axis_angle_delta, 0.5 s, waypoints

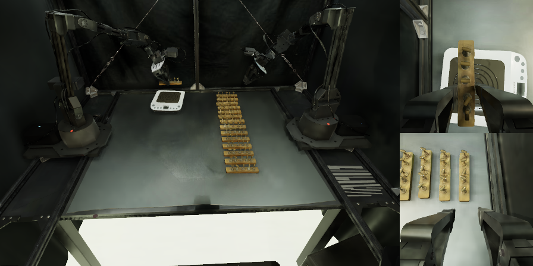R 363 -251 89, 2 64 -77, 100 -3 0, 27. L 325 146 112, 3 -44 -90, -100 2 -5, 22. Camera -696 24 588, 79 -3 -62, -4 -100 -1

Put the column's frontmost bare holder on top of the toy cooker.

right position: 0.0 0.0 0.0; gripper: 2.7
left position: 2.1 1.1 -3.3; rotation: 0.21 0.98 0.00 2.3; gripper: 0.0
